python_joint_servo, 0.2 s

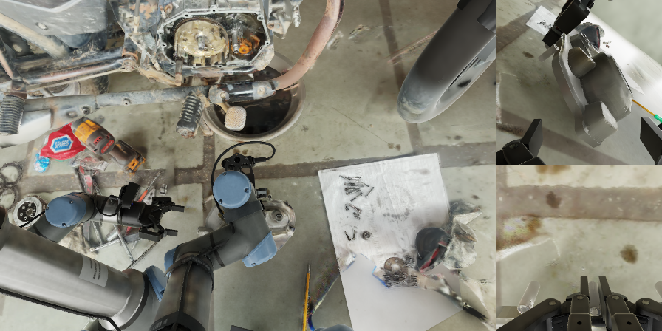R joints -56 -105 -138 -19 88 17, 429 -51 84, 14 4 -99, 28 -96 0, 11. L joints -33 -120 -135 -87 54 132, 315 123 97, 7 -97 -25, -79 -20 58, 88. Camera 290 -176 944, 26 16 -95, 21 -97 -10
right.servo_j([-0.981, -1.825, -2.412, -0.336, 1.528, 0.292])
right.gripper.move(0.011)
left.servo_j([-0.579, -2.096, -2.360, -1.517, 0.942, 2.305])
left.gripper.move(0.088)

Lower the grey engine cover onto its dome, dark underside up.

right.servo_j([-0.954, -1.693, -2.465, -0.311, 1.488, 0.311])
right.gripper.move(0.000)
